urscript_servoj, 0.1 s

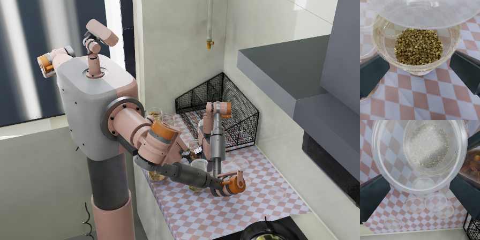R joints 144 -80 -131 -92 47 123 -108, 390 -183 144, 1 0 -100, 36 93 0, 76. L joints -96 -102 164 -98 9 72 -17, 342 -124 89, 34 -55 -76, -85 -52 -1, 78. Camera -549 -1267 1354, 49 67 -56, 81 -59 0
servoj([2.5107, -1.3922, -2.2856, -1.6002, 0.8199, 2.1542, -1.8845]) # right
rq_move(7) # right
servoj([-1.6709, -1.7760, 2.8697, -1.7107, 0.1619, 1.2633, -0.2970]) # left
rq_move(0) # left

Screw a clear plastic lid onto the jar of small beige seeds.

servoj([2.5285, -1.4354, -2.3400, -1.5694, 0.8222, 2.1305, -1.9396]) # right
rq_move(27) # right
servoj([-1.5547, -1.6583, 2.8493, -1.7425, 0.2925, 0.9413, -0.3178]) # left
